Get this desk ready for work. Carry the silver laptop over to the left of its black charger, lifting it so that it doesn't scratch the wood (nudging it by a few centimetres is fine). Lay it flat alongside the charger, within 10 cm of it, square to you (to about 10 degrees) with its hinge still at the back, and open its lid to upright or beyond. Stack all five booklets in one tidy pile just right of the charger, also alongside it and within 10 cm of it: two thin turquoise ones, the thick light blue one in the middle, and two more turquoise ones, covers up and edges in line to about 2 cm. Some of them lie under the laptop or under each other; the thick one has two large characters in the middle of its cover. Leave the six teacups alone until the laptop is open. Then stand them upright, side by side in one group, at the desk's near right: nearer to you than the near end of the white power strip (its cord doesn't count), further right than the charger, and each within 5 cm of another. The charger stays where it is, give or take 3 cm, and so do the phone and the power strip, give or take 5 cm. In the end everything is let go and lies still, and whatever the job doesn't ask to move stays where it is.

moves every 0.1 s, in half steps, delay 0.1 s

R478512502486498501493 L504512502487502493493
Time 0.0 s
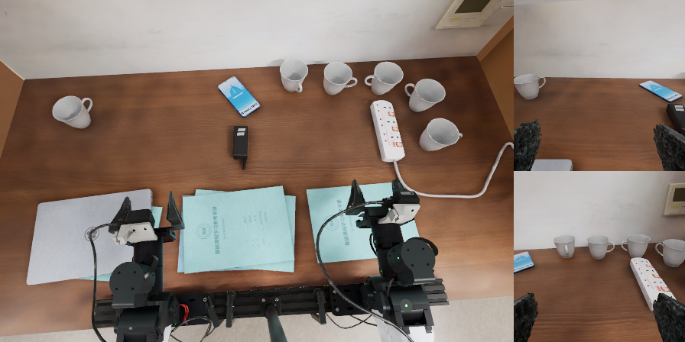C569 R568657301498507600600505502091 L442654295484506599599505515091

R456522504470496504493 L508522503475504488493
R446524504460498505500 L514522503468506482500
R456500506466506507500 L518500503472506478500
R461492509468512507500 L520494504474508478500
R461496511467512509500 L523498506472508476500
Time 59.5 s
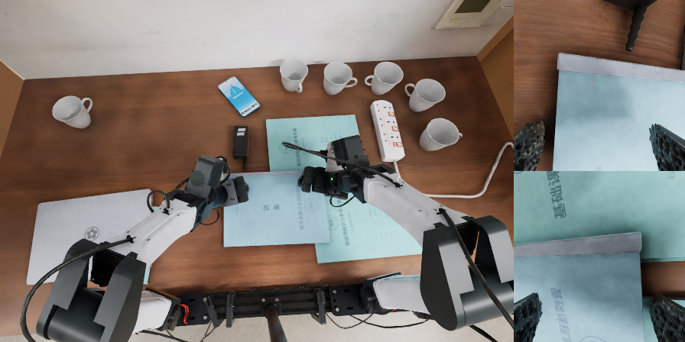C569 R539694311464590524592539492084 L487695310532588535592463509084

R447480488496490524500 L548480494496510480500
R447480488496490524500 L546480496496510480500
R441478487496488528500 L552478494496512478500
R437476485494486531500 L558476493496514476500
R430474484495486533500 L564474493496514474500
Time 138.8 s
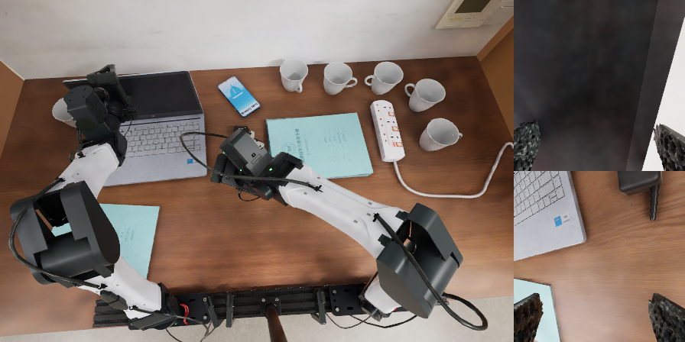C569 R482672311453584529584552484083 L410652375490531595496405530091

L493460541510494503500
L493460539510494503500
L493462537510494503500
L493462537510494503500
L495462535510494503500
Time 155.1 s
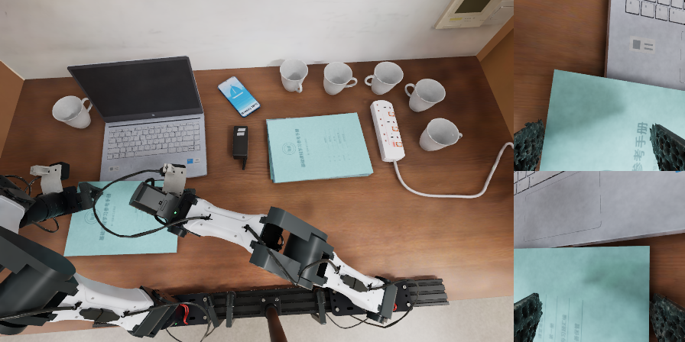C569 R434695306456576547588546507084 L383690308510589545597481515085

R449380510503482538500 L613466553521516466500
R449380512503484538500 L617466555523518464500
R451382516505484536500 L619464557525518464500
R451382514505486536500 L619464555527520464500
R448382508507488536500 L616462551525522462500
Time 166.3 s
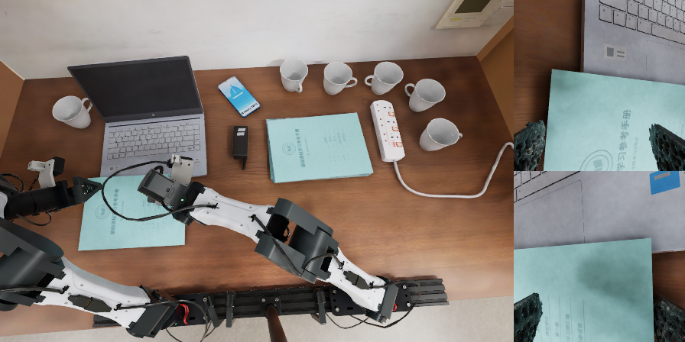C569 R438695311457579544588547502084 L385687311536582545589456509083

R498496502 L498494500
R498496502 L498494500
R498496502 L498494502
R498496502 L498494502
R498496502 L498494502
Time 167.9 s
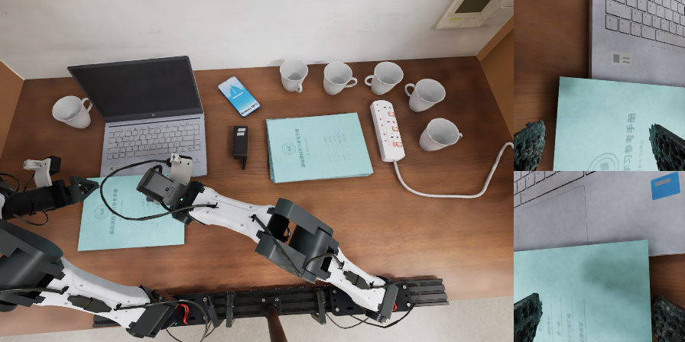C569 R438694311457578545588547502084 L382687312533582547591459508083

R502510502 L513540489494500495500
R502510500 L513544489494500495500
R502510500 L513546489493500493500
R502510500 L515542489493500493500
R502510500 L515540489493500493500
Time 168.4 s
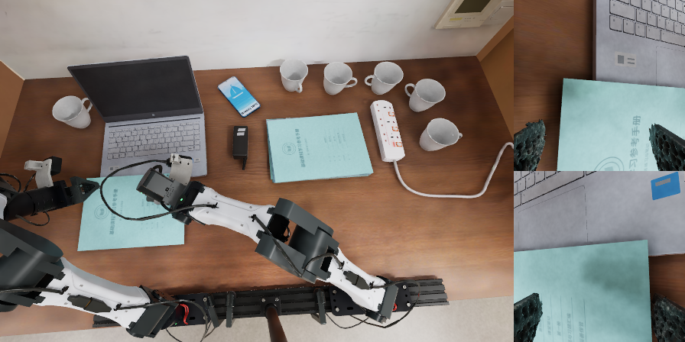C569 R438694311457578545588547502084 L382688312532582548591460508083

R502510500 L515538489493500493500
R502510500 L515538489493500493500
R502510500 L515538489493500493500
R502510500 L513532489493500493500
R502508500 L507518493
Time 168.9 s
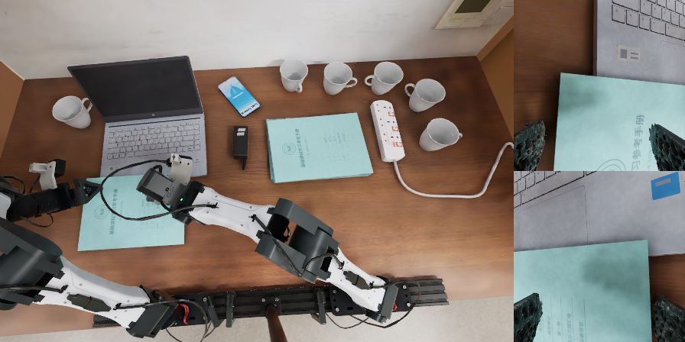C569 R438694311457578545588547502084 L384692311534582546590458509083

R502508500 L502506498
R502508500
R502508498
R502508498
R502508500
R502508500
R502508500
R502508500
R502508500
R502508500
R502508500
R502508500
R502508498
R502508498
R502508498
R502508500
R502506500
R502506498
R502506498
R502504498 L510500501
R502504498 L522502502
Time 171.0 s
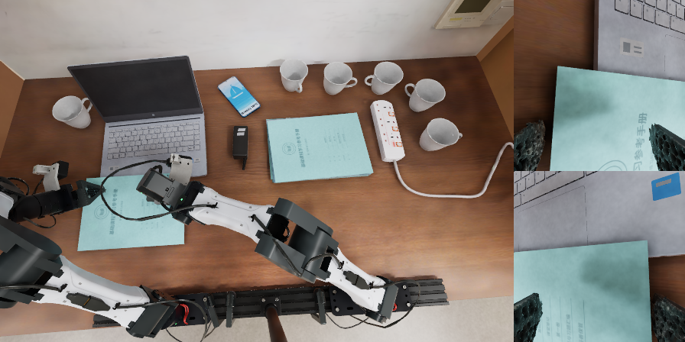C569 R438694311457578545588547503084 L384693310535582545590457509084

R491498493498500502500 L532498503502500496500
R485492487496498504500 L540494503500500494500
R474486482497496508500 L548494504499500488500
R466478479495494512500 L549494506499502486500
R462474475495492514500 L549494508499502486500
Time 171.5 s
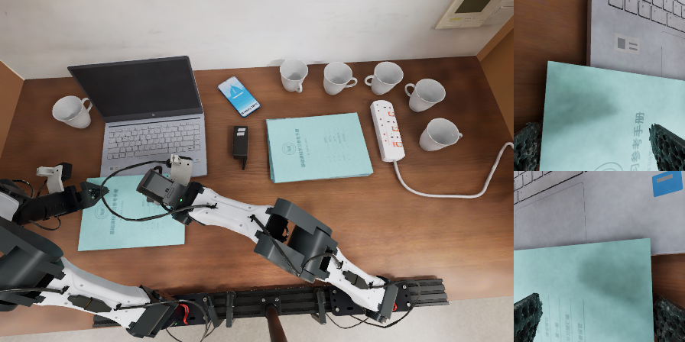C569 R437695311457578545588547503084 L386694310534582547590457509084

R460472475495492514500 L549494508499502486500
R458470473495492514500 L553494510499504484500
R453466470495492516500 L557494509499504482500
R449464468493490519500 L561494511500504480500
R445460464494488521500 L567494513500504478500
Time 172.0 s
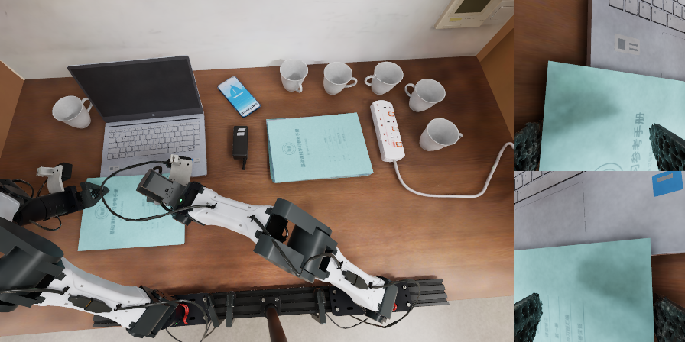C569 R437695311457578545588547503084 L386694310534581547590457509084

R441458463494488523500 L571494512500504476500
R439456461494488523500 L571492512500506476500
R439456461494488523500 L571492512500506476500
R439456461494488523500 L571492512500506476500
R439456461494488523500 L571494512500506476500
R439456461494488523500 L571494512500506476500
R439456461494488523500 L571492512500506476500
R439456461494488523500 L571492512500506476500
R439456461494488523500 L571494512500506476500
R439456461494488523500 L571494512500506476500
R445436462494488523500 L573472512500506476500
R451414462494488523500 L575450512502506478500
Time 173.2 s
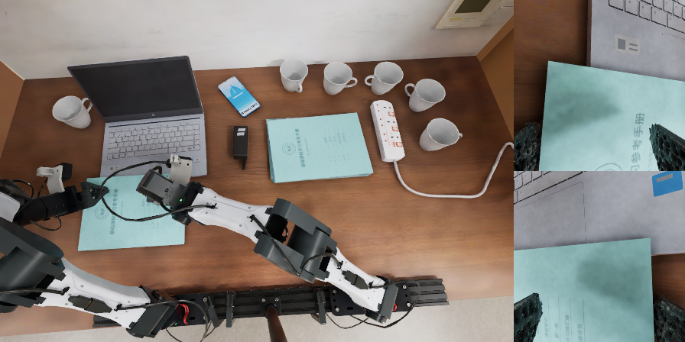C569 R437695311458579545589546503084 L386694310534582547590457510084

R477404464496488522500 L601438514502506478500
R499394466496488526500 L624430518506506479500
R499392466496486528500 L620434522510506479500
R504388472497486532500 L624442524510504477500
R506384469497484534500 L628450522510504477500
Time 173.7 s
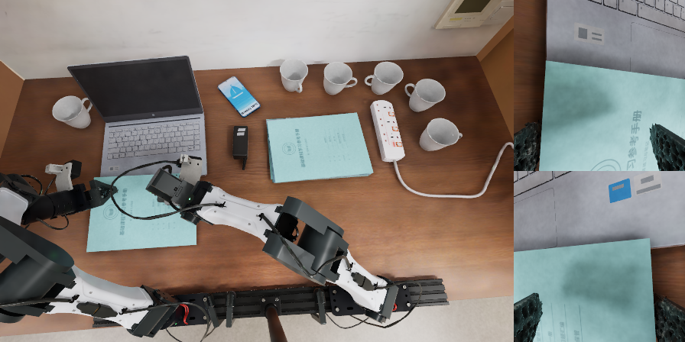C569 R447694311462581545591542501084 L397689309534583544590458509084

R505386467497484532500 L628452520508504475500
R508384471499482534500 L632448519510504475500
R512388471499482534500 L634450517510504475500
R510394469497480532500 L635452513508504475500
R512398473497480534500 L635454513508504475500
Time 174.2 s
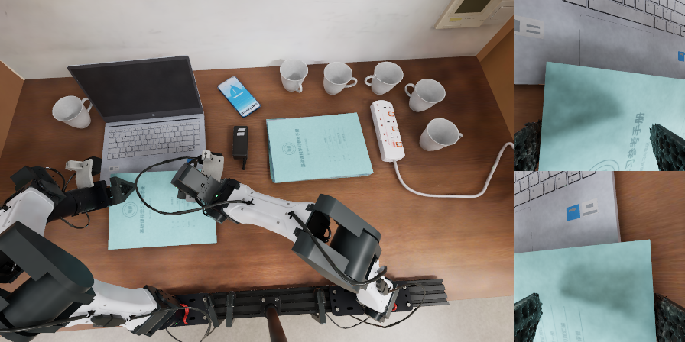C569 R463690312463581545591542500084 L413685310534583545590458508084

R514404473497480534500 L637456513506504473500
R516410471497480532500 L641458511506506471500
R516414473499478532500 L641458511506506471500
R518416474499478532500 L643458509506506473500
R518420472499478532500 L643458507504508472500
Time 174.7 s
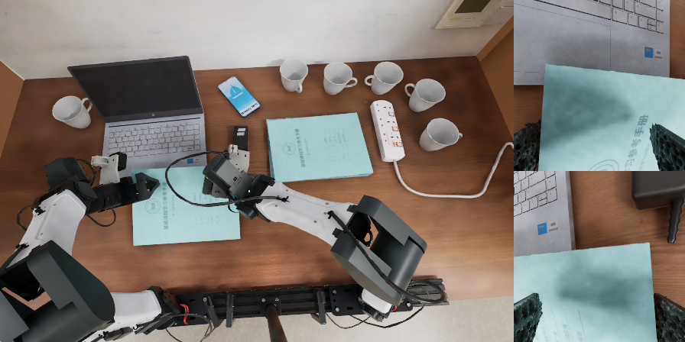C569 R480687314462580546590543499084 L429683312534583545591459507084

R518422474499476532500 L645458504504508472500
R516426475499476532500 L645460506504508472500
R516428475499476532500 L643460503504508472500
R516432477499476532500 L643460503502506470500
R516434477499474532500 L644460500502506470500
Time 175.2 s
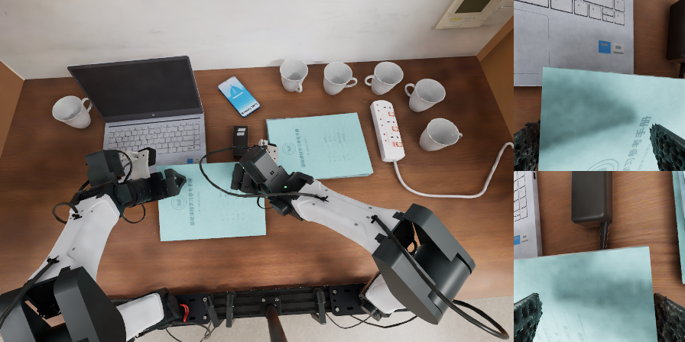C569 R498684316462580546590543498084 L447682314534583544591459507084

R514438477499474532500 L643460501502508472500
R514442477499472532500 L642460499502508472500
R514444475501472532500 L642460499502508472500
R512448475501472532500 L640458497502510472500
R512450475501472532500 L640458497502510472500
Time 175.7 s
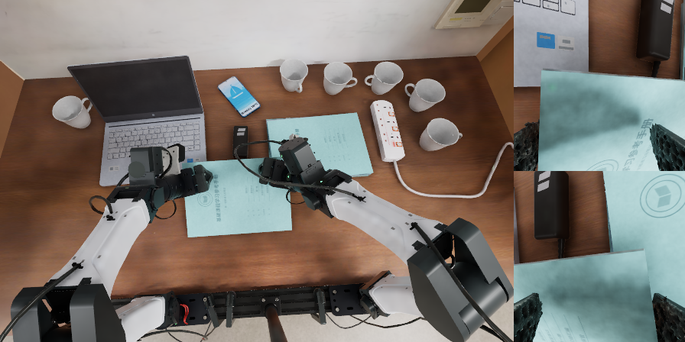C569 R516683318463580547590544496084 L465682316534583544591459508084

R512452475501470532500 L642456499502510474500
R512454475501470532500 L640458499500510474500
R512456473499468532500 L641458503500510474500
R512458475500468530500 L641454511502510474500
R512456477502470530500 L640446517504510476500
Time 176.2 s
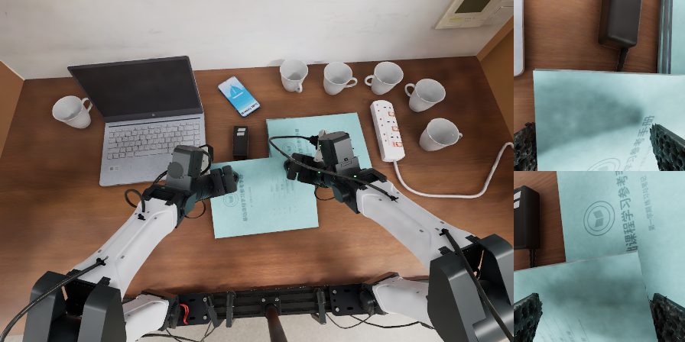C569 R533683321461580546589546495084 L483683315534584541591459508084

R512458479504470530500 L640440521506508475500
R514460479504470530500 L642436521508508475500
R514462479504470530500 L640436521508508477500
R513460485506472530500 L640436525508508477500
R512458495509472531500 L641436529508506477500
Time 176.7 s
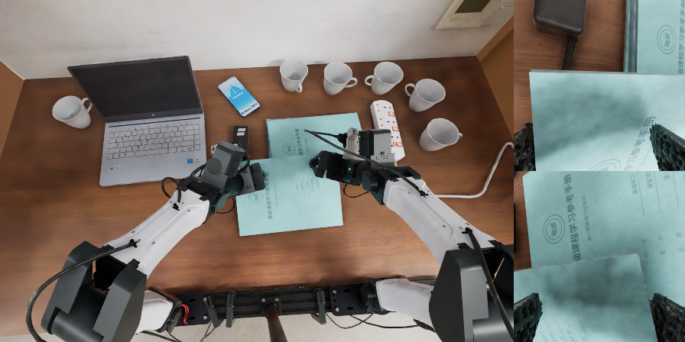C569 R550683321461580545589546495084 L501684317534585540591460507084

R508456503509472531500 L636436525508506477500
R500458526511472531500 L633434537508508475500
R493458543513472531500 L630434548506508475500
R483460541510474529500 L620436546506510477500
R470460551510474529500 L610436551508510477500
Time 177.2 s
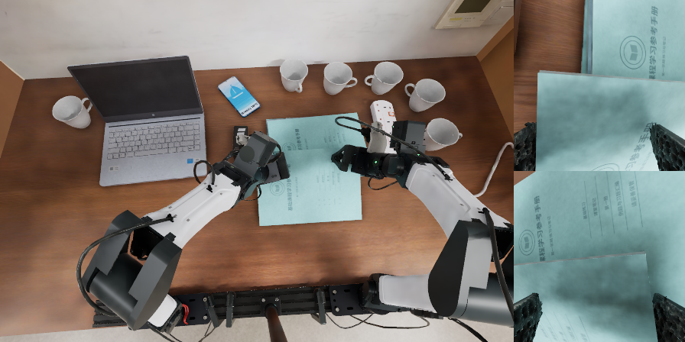C569 R565684327459580543588547497084 L515684325533585541591460509084

R459460564510476529500 L605436560508512477500
R450460556509478531500 L597436552508512475500
R442462555507480534500 L591436559508514475500
R435462561505480534500 L586436565506516475500
R432460550505480534500 L583434558508516473500
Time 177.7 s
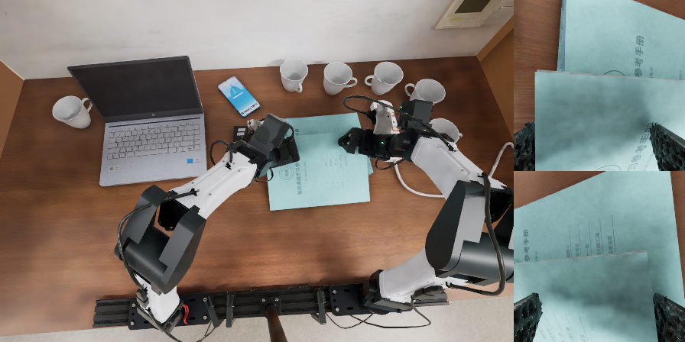C569 R570684342459580544589545500084 L520685338531585542591461511084

R427462546505480534500 L584436549508518473500
R425460542505480532500 L582436544508518475500
R425460544505480532500 L582436546508518477500
R423462534505480532500 L579438536508518477500
R420462527505480532500 L578438528508520477500
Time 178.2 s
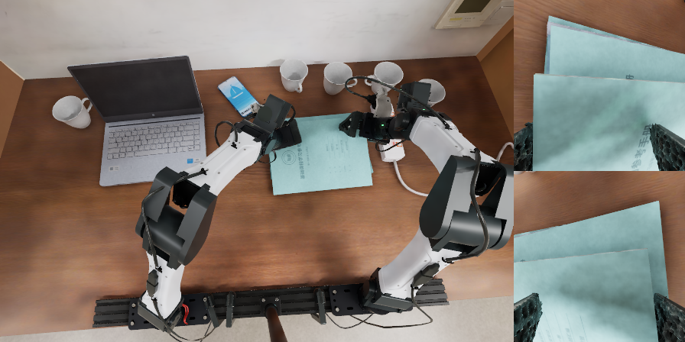C569 R571685352458580544589546501084 L522685349532585542591460511084

R417462521505480532500 L578438520508520477500
R417462515503480532500 L577438514508518477500
R417462513503480532500 L577438512508518477500
R415462511503480532500 L577438510508518477500
R415462511503480532500 L577438510506518477500
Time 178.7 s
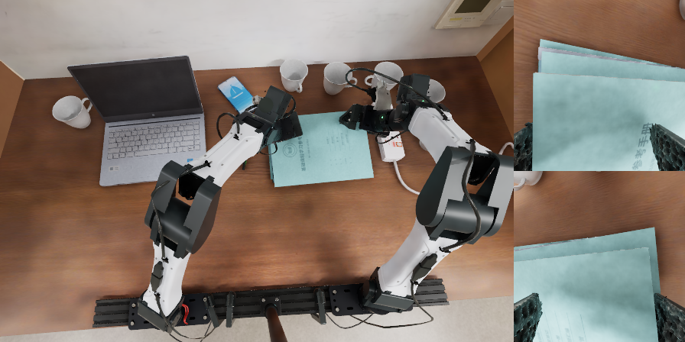C569 R572685357458580544589546501084 L523685354533585542591460511084

R415462511503480532500 L577438508506518477500
R414460505503480532500 L577436504508518477500
R412460499505480532500 L574436496508518477500
R411460495505480532500 L574438492506518477500
R411460495503480532500 L574438492506518477500
